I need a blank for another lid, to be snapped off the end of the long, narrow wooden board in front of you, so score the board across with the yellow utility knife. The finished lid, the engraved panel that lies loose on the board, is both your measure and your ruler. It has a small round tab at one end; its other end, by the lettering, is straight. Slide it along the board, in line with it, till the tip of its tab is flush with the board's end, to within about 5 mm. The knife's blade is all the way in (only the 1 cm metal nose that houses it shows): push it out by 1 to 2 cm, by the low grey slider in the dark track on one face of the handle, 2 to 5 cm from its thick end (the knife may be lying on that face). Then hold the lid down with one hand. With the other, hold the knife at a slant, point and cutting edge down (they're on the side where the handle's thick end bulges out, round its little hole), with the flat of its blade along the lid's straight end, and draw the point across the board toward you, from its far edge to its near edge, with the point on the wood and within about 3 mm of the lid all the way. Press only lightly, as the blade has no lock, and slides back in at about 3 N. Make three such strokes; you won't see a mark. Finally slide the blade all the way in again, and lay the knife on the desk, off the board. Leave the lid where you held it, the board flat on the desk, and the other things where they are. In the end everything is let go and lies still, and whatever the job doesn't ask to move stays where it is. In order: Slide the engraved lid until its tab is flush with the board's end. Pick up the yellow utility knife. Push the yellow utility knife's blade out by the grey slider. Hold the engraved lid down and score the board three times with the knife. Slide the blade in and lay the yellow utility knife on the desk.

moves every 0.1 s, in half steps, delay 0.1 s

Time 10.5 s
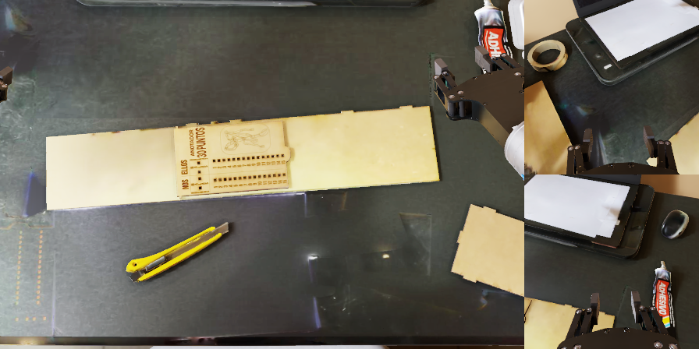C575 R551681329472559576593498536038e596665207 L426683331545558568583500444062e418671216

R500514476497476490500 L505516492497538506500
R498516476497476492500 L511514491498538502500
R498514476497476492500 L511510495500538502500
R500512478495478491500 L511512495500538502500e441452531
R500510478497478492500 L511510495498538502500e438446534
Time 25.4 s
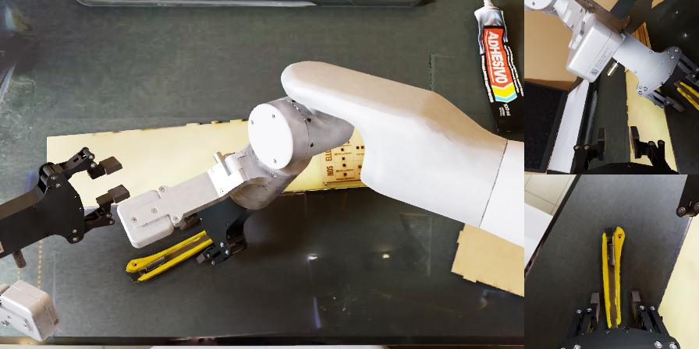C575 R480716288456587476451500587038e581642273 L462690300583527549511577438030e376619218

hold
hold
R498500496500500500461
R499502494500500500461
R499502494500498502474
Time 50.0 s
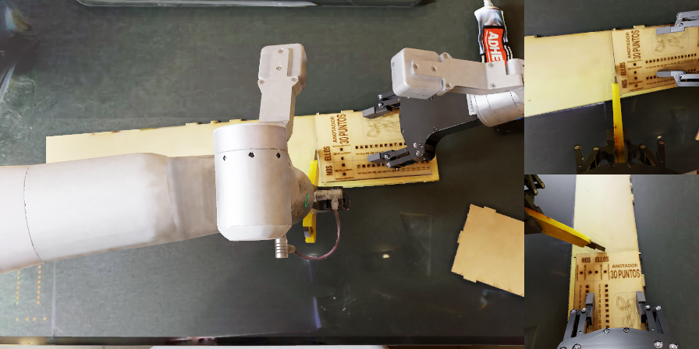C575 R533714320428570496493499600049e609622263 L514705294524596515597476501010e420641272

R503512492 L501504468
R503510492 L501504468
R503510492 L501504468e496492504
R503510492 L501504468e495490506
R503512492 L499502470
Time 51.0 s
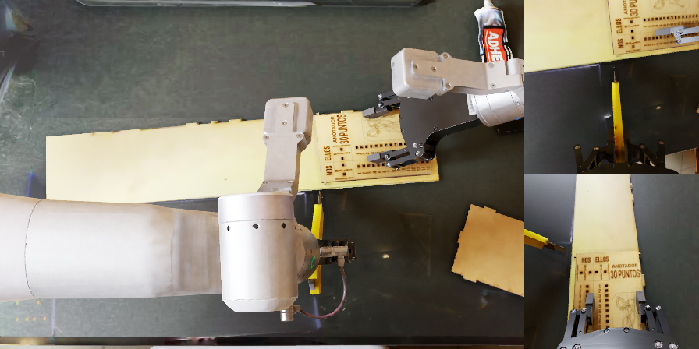C575 R533714320428570496493499600049e609622263 L515704280524596514597476501010e420640272

R503510492 L495474530498502500490
R503510492 L492480558494502499490
R503512492 L492484566
R503512492 L494494560
R503510492 L495502554
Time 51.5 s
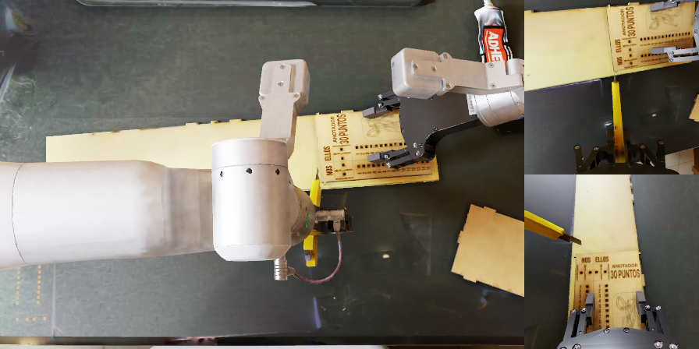C575 R533714320428570496493499600049e609622263 L514700291524596511597476500010e419636274

R503510492 L495502550
R503512492 L498502540
R503512492 L499500532
R503510492 L500500518
R503510492 L501502514
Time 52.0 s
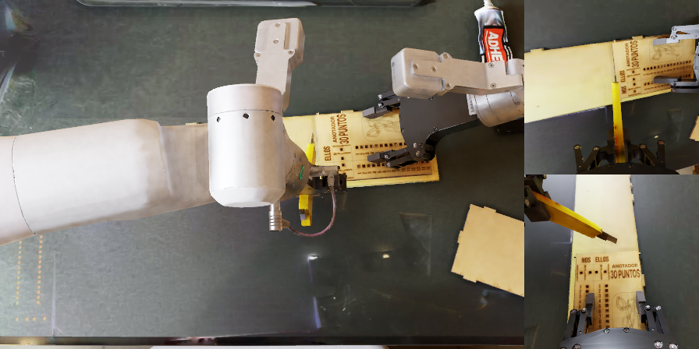C575 R533714320428570496493499600049e609622263 L513701300524596512597476501010e420635275

R503512492 L501506512
R503512492 L499506514
R503510492 L499504512
R503510492 L499504512e504512496
R503510492 L501504512e505514494
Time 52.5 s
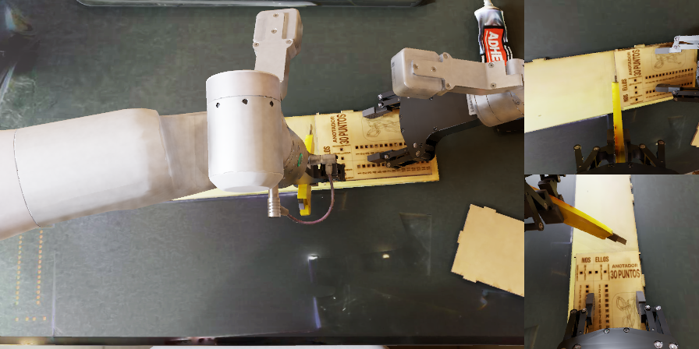C575 R533714320428570496493499600049e609622263 L512702303524596512597476500010e420635275

R503512492 L501506508
R503512492 L499502506
R503510492
R503510492
R503512492
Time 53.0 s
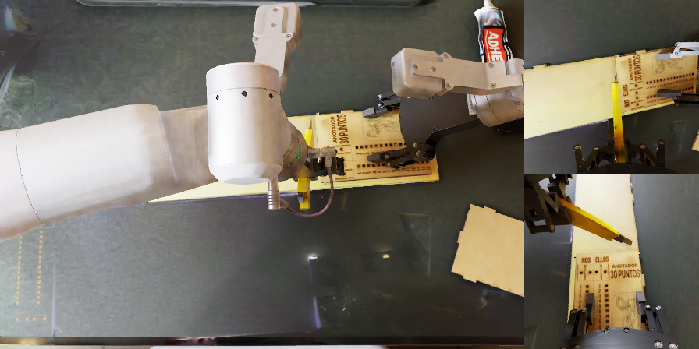C575 R533714320428570496493499600049e609622263 L512703304524596512597476500010e421637275

R503512492
R503510492
R503510492
R503512492
R503512492
R503510492 L501504514
R503510492 L501506528
R503512492 L502508518
R503512492 L504510500
R503510492 L503512490
R503510492 L503514486
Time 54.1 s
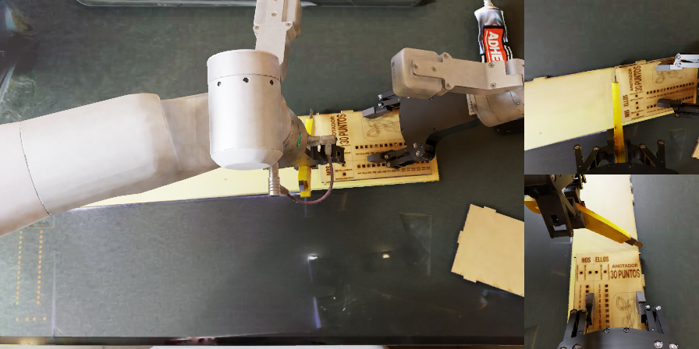C575 R533714320428570496493499600049e609622263 L513705308524596512597476501010e422637275

R503512492 L504510482e501518490
R503512492 L502508480e501518490
R503510492 L502506474
R503510492 L500504474
R503512492 L501504470
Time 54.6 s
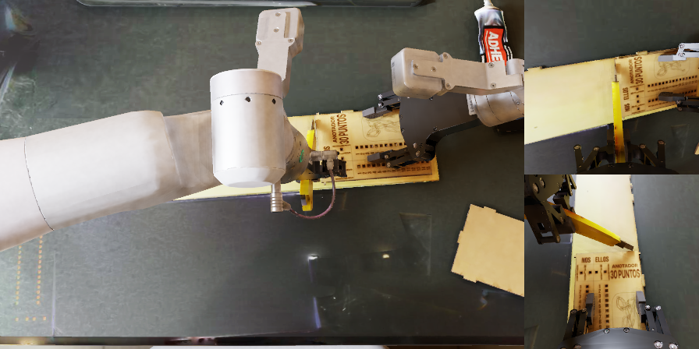C575 R533714320428570496493499600049e609622263 L513706304524596512597475501010e422640273

R503512492 L501504468
R503510492 L501504466
R503510492 L501506466
R503512492 L501506466
R503512492 L501504466
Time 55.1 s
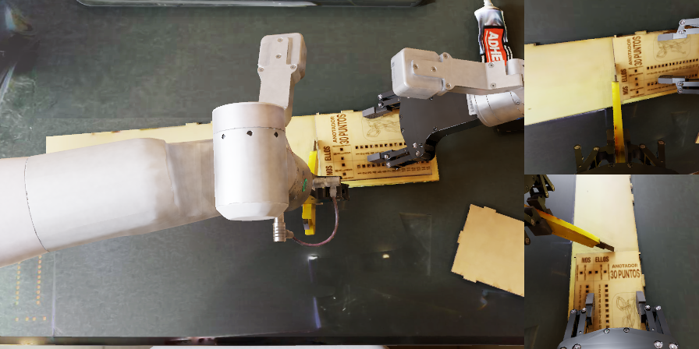C575 R533714320428570496493499600049e609622263 L514706297524596512597475501010e421641272

R503510492 L501504466
R503510492 L501504466
R503512492 L501506466
R503512492 L501506466
R503510492 L501504466e498494504
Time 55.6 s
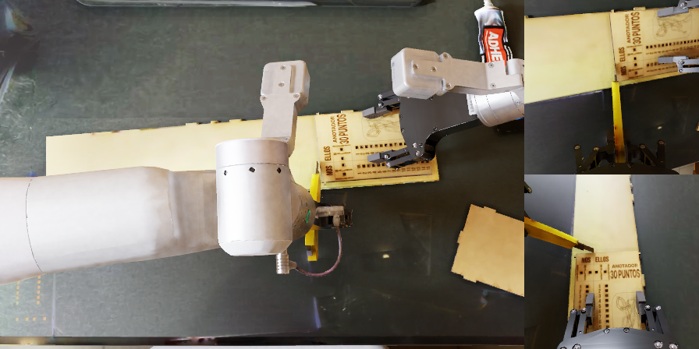C575 R533714320428570496493499600049e609622263 L515706290524596512597475501010e420642271

R503510492 L501504466e500492504
R503512492 L501504468
R503512492 L501504468
R503510492 L499500470
R503510492 L499496472
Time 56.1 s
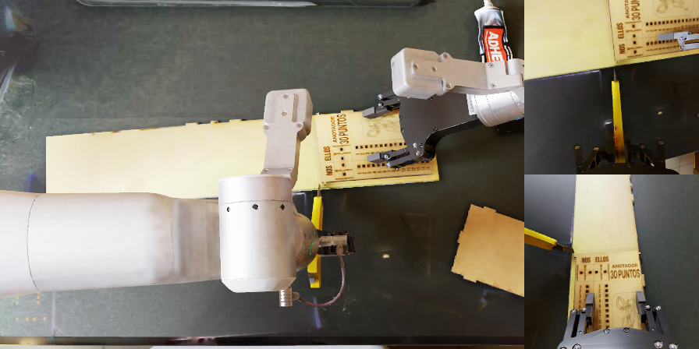C575 R533714320428570496493499600049e609622263 L515706282524596512597476501010e420642271

R503512492 L498486482e497484510
R503510492 L497478490e497476514
R503510492 L495476530498502500490
R503512492 L492482558
R503512492 L494488562498498500490
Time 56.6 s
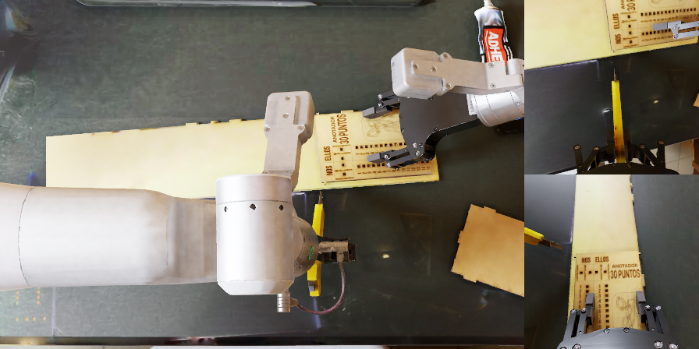C575 R533714320428570496493499600049e609622263 L514702285524597509597475500010e420639273

R503510492 L495496552
R503510492 L495502550
R503512492 L497504548
R503512492 L498504538
R503510492 L499502528
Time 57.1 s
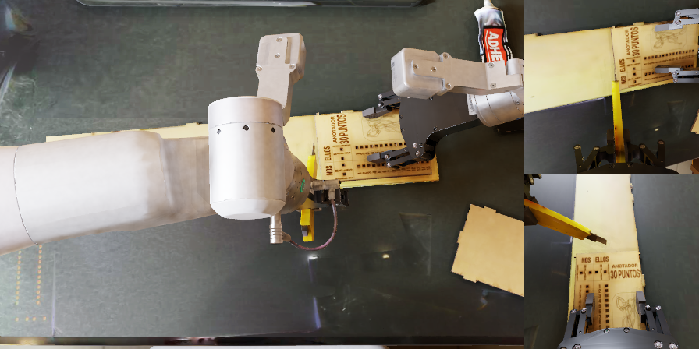C575 R533714320428570496493499600049e609622263 L513702297524597509597476500010e420637274

R503510492 L500502516
R503512492 L501504510
R503512492 L501506510
R503510492 L501506512
R503510492 L501506510
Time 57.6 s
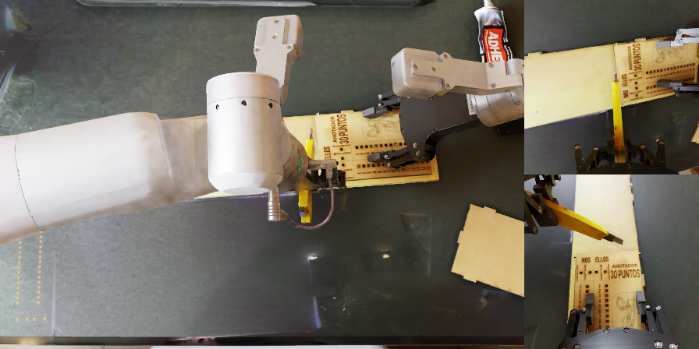C575 R533714320428570496493499600049e609622263 L513703301524597509597476501010e421637274

R503512492 L501504510
R503512492 L501504510
R503510492 L501504510
R503510492 L501502508
R503512492
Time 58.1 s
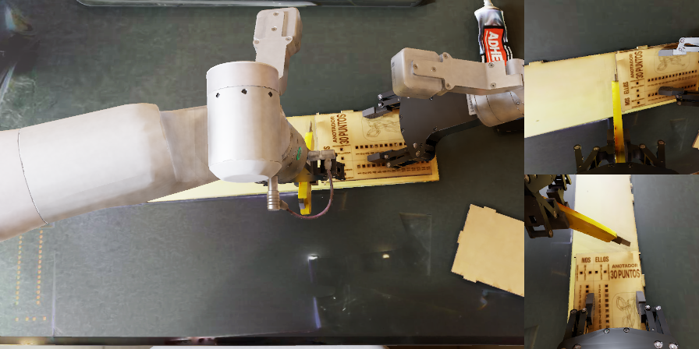C575 R533714320428570496493499600049e609622263 L513704304524597509597475501010e421637274

R503512492 Le502508496
R503510492 Le502508496
R503510492 L500502496
R503512492
R503512492
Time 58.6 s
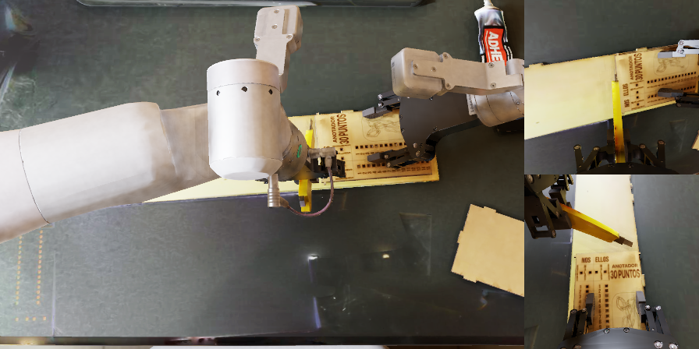C575 R533714320428570496493499600049e609622263 L513704304525597509597475501010e422638274

R503510492
R503510492
R503512492
R503512492
R503510492
R503510492 L501498514
R503512492 L501498528
R503512492 L504502520
R503510492 L504508502
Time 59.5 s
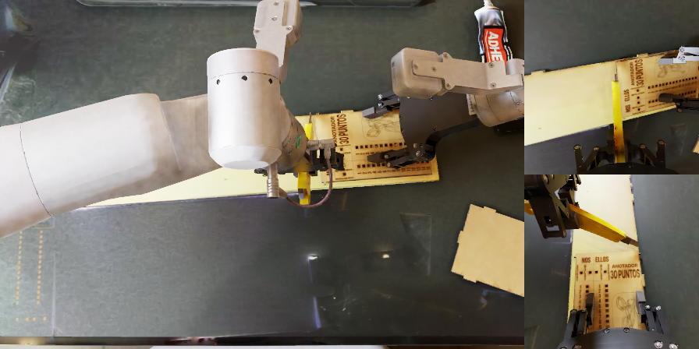C575 R533714320428570496493499600049e609622263 L513704307524597509597476501010e422638274

R503510492 L503512492
R503512492 L503514488
R503512492 L503510486
R503510492 L502506482e501516492
R503510492 L502506476e499516490
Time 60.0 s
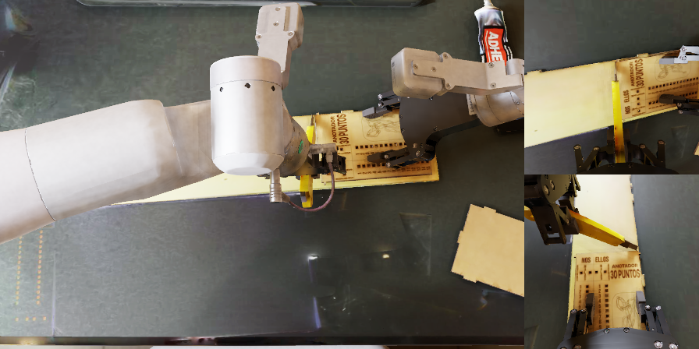C575 R533714320428570496493499600049e609622263 L513706305524597510597476500010e422639274

R503512492 L502506474
R503512492 L500504474
R503510492 L501504470
R503510492 L501504468
R503512492 L501504468
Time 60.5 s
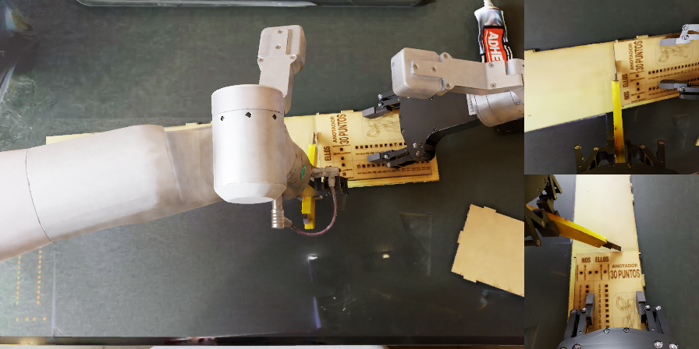C575 R533714320428570496493499600049e609622263 L514707298525596509597475501010e421641272

R503512492 L501504470
R503510492 L501504470
R503510492 L503506468
R503512492 L503506468
R503512492 L501504468
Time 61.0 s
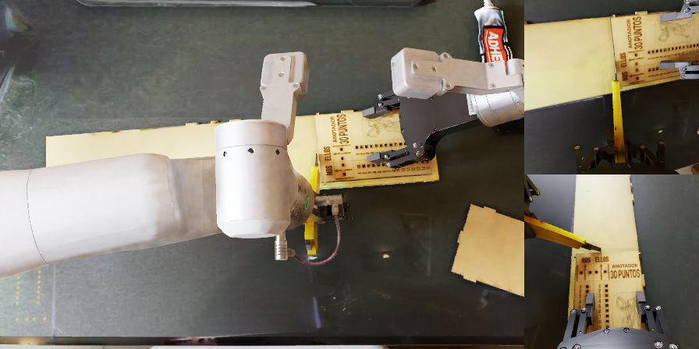C575 R533714320428570496493499600049e609622263 L515707291525596509597475501010e421643271

R503510492 L501504468
R503510492 L501504468
R503512492 L503504468e499492506
R503512492 L503504468e501490508
R503510492 L501504472
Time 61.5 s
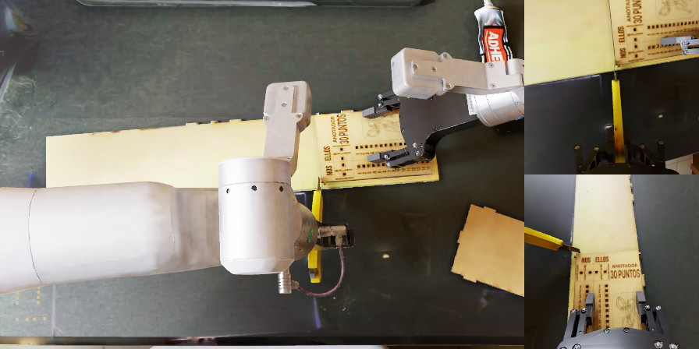C575 R533714320428570496493499600049e609622263 L515708284525597509597475501010e420643270

R503510492 L500502482
R503510492 L498500484
R503512492 L498498484
R503512492 L499498486
R503510492 L499488492e501482512
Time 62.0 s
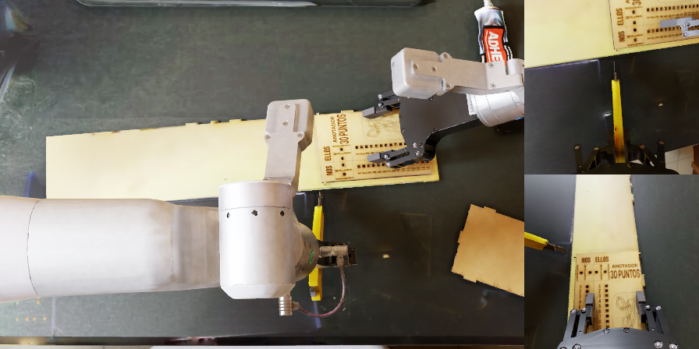C575 R533714320428570496493499600049e609622263 L515707280525596509597475500010e420643271

R503510492 L496476496e498474516
R503512492 L498480502
R503512492 L500494502
R503510492
R503510492
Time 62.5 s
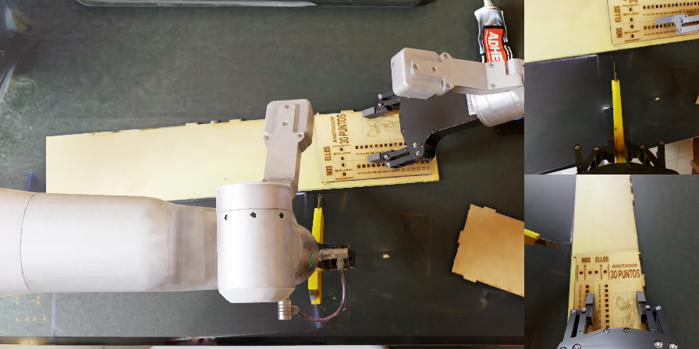C575 R533714320428570496493499600049e610622263 L515704279525597509597475501010e417639271

R503512492
R503512492
R503510492
R503510492
R500504496 L485494507503514494490
R498498502500500500500 L473488513505526488490
R498482500 L462486518505528486490
R496466498 L464482519506530484490
R491456491514498505492 L464482521507530485490
R483456484525496510492 L464482521507530485490
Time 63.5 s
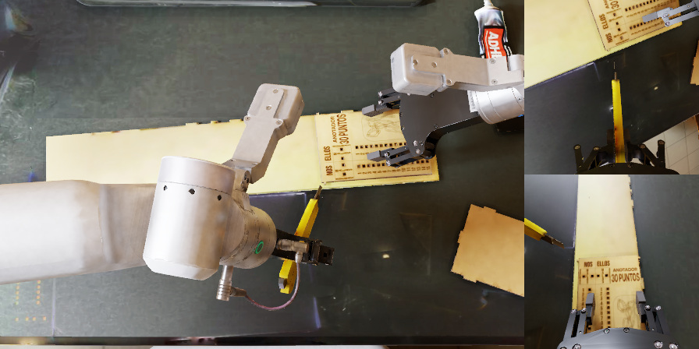C575 R532708319428569498492495600047e612620260 L508701283539592504589464473010e406634266

R480460474529496513495 L466484521506530484490
R479462472531496513500 L467484527506528484490e461490466
R477464468531494513500 L471484531501526488490e478496480
R477466468529494513500 L477486530493526489490
R477466468529496515500 L484486537487526493490
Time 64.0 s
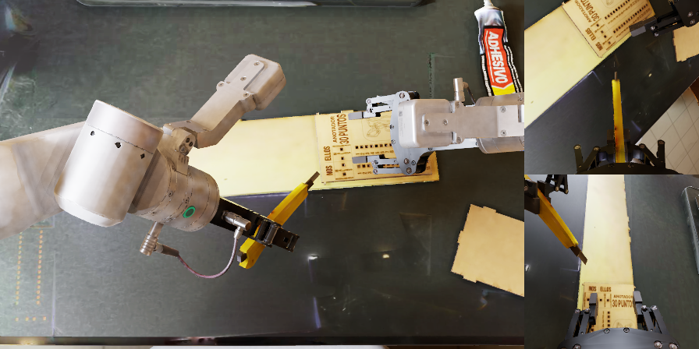C575 R525698314420558513490466593042e620617250 L501696288551586492573452450010e399629262

R477466468531496515500 L488484543480524494490
R477468466531496513500 L495482548478524496490
R475466465529496513500 L497482552478524496490e557430572
R475474469525496512500 L501482550480524496490e568388583
R476482476521496510500 L489486547482526500490e583380578
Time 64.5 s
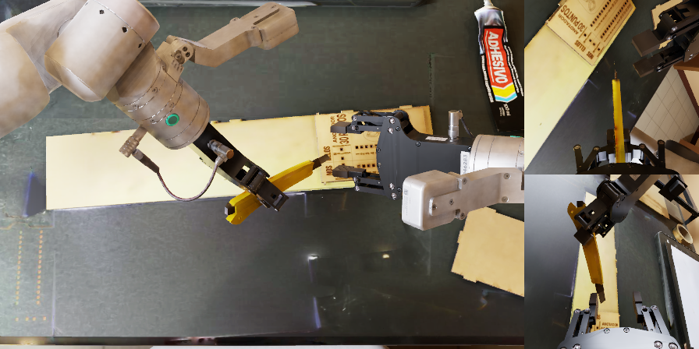C575 R519688307413542525493439579042e623617243 L501693297552579466558439446010e408623272

R482490480515496507500e503514486 L486488543484522502490e579410560
R481502488506498503500e498516496 L487492533492512503490e557436538
R482512496 L490496521498504504490e532456519
R480510498 L491500507
R484506500
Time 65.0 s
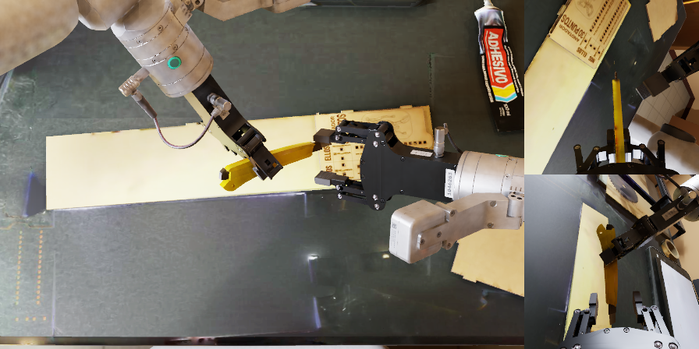C575 R514688306412538527494434575042e623619242 L500691302547577457554436445010e418608281

R486506501
R488506501 Le515468507
R488508501 Le519460508
R488508501 L494502501
R490506499
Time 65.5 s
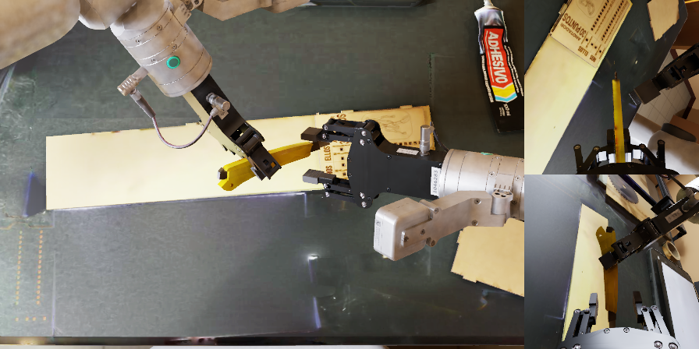C575 R512689307412538527494434575042e622620244 L500691302547577457554436445010e420603282

R496504498
R498502498 Le514474505
Le514476505
hold
hold
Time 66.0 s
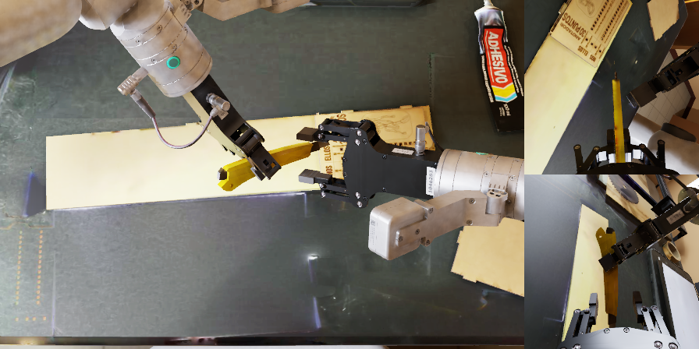C575 R511689307412538527494434575042e621621245 L500691302547577456554436445010e421602282

hold
R494508501
R489512505
R489514505
R489512505500500502500
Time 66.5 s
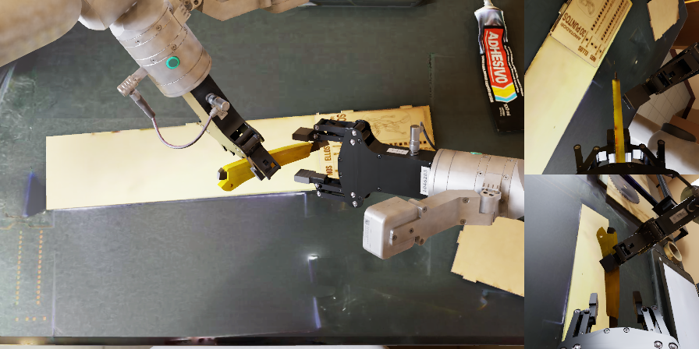C575 R509691307411538526494434575042e620622247 L500691302547577456554436445010e421601282

R490512503
R490514503
R492512503
R496508502498500500460
R500504498498500500460
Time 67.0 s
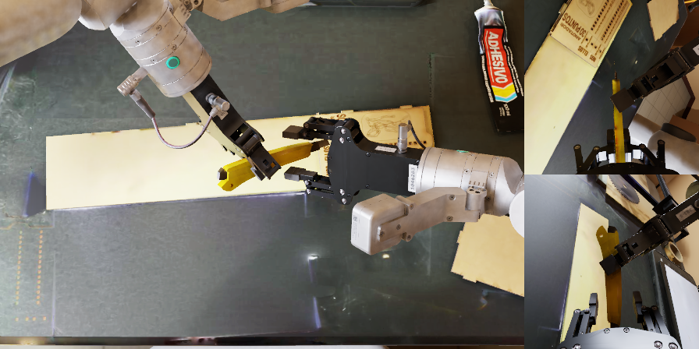C575 R507693308411537527495434575029e619624249 L500691302547577456554436445010e421601282

R502504498498500500471
R502502500500502500483
R502502500500502500483
R502502500500500500483
hold
